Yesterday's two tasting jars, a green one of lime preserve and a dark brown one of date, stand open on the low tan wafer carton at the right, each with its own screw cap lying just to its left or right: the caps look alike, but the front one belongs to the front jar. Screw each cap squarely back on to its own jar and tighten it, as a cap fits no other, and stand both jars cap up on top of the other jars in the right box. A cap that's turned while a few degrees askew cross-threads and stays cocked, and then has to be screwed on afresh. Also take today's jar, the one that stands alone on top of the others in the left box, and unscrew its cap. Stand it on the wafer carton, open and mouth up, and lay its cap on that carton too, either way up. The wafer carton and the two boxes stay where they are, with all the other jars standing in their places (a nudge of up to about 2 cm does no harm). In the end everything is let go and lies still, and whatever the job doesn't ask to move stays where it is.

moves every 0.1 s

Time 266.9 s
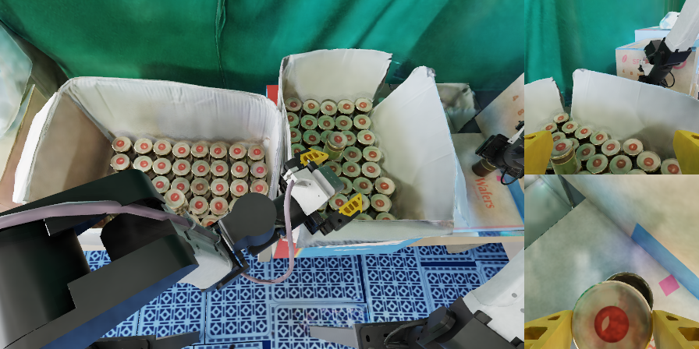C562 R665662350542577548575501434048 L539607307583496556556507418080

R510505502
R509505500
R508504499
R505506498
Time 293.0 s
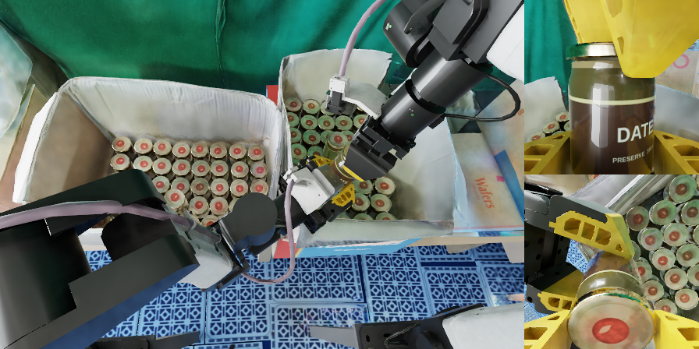C562 R542596306470595490556525579048 L539607307582496557558507418048

R501507496490528497500
R501506496490528497500
R502506496490529497500
R502506496490529497500
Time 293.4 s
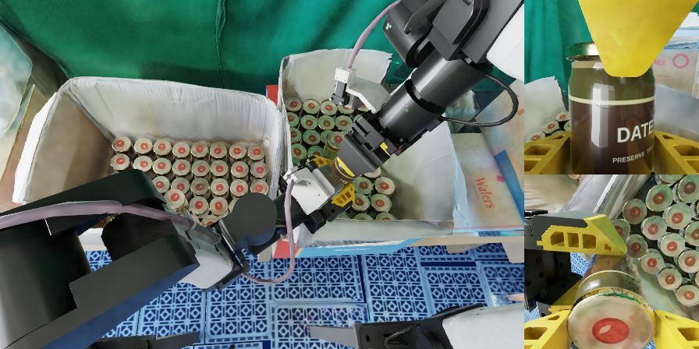C562 R542596306470595490575530559048 L539607307582497557557507418048

R502507495490529497500
R502507495490529497500
R502506495490528497500
R502506495490528497500 L499498500
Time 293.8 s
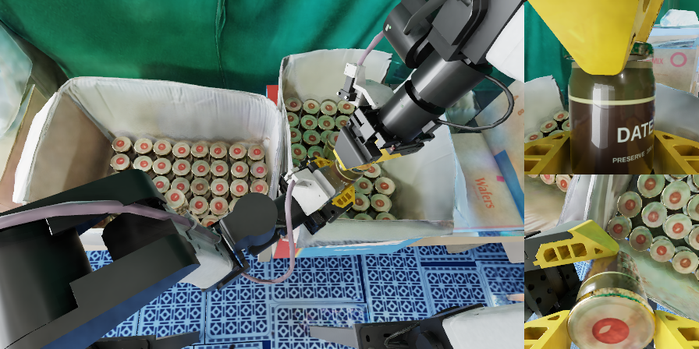C562 R541596305470595490589531534048 L539608307582497556557507418048

R502506495490528497500 L499498500
R502506494490529497500 L499498500
R502506494490529497500 L499498500
R502506494490529497500 L499498500
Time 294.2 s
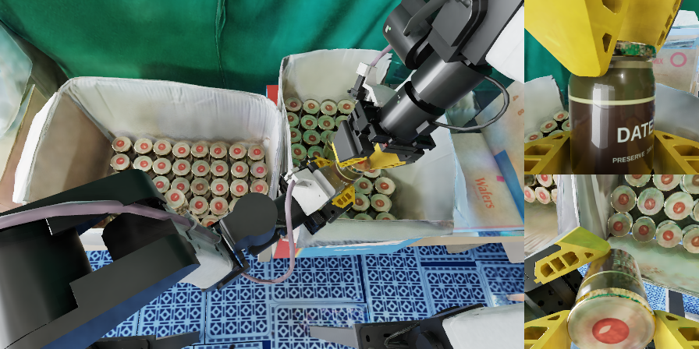C562 R541596304470595490595531506048 L539608307583497556556507418048

R502505495491529497500 L499498500
R503505495491529497500 L499498500
R504505496494521497500
R504505496496513497500
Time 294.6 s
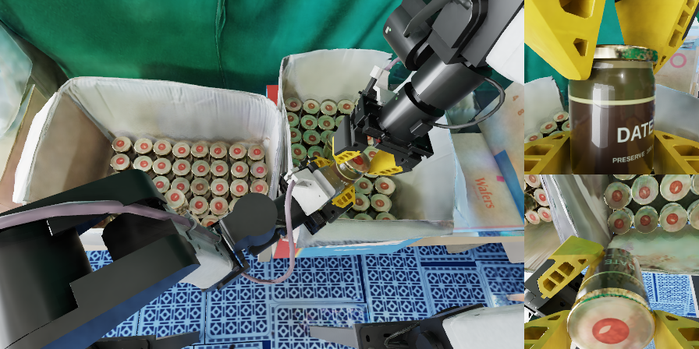C562 R540596304469594490594529481048 L540607307583497556556507418048

R504505496498507498500
R504505496499504498500
R504505496499503498500
R504505496
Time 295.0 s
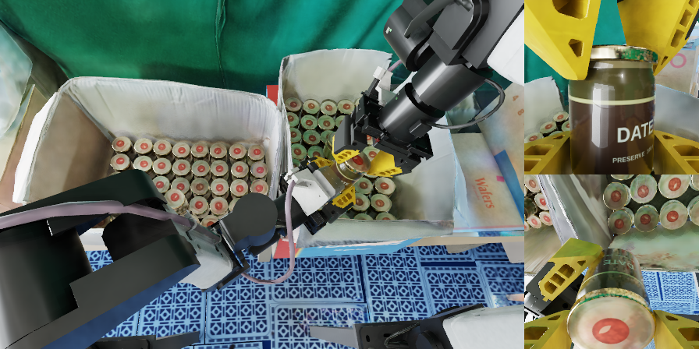C562 R540596304469594490593529477048 L540607307583497556556507418048

R504505496
R504504497 L499499502
R503504498 L498499503
R503503499 L498498503
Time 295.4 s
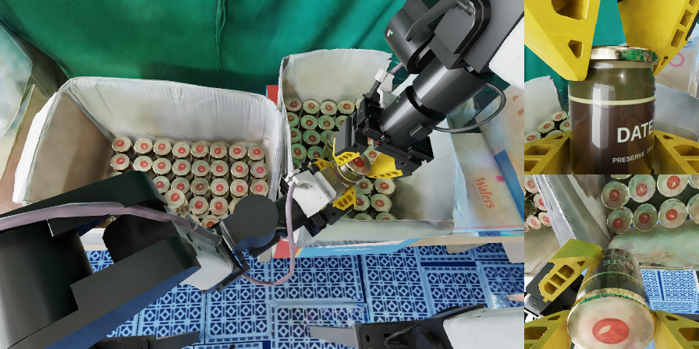C562 R541597303469594490593528476048 L540608306583497556556507417048

R503503499 L498498503
R502502499 L498498503
R502502499 L499498503
R502502499 L499498502
R502502499 L500497501
R501501500 L500497501
L499497501
L499497502
R501501500497507498500 L500497501
R501501500495516498500 L500497501
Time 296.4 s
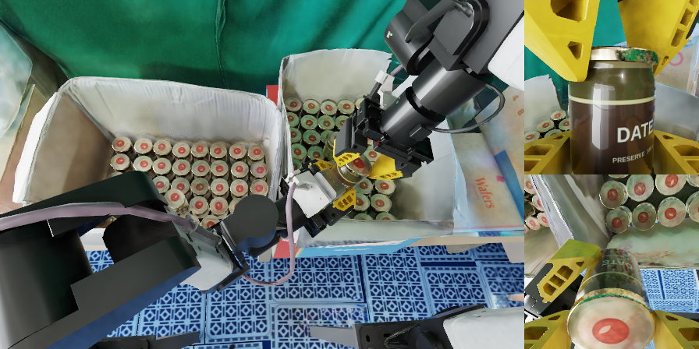C562 R541597303469595490592528473048 L540608306583498555555507417048

R500501501493522497500 L500497501
R500501500492526497500 L500497501
R500500500493520497500 L500497501
R501501500496513498500 L500497501
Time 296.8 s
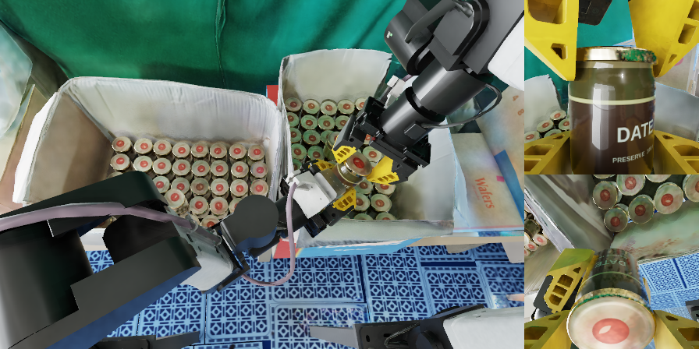C562 R540597303469594490585523453048 L540608306583498555555507417048

R500501501498507499500 L500497501
R501501500499503499500 L500498501
R501500500 L500497501
L500498501
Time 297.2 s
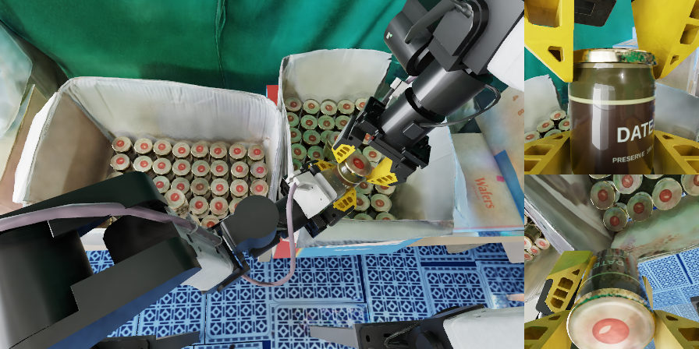C562 R540597302469594490583522449048 L540608306583498555555507417048

L500498501
L500498501
L500498501
L500498501
L500498501
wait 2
R500500501498507499500 L500498501
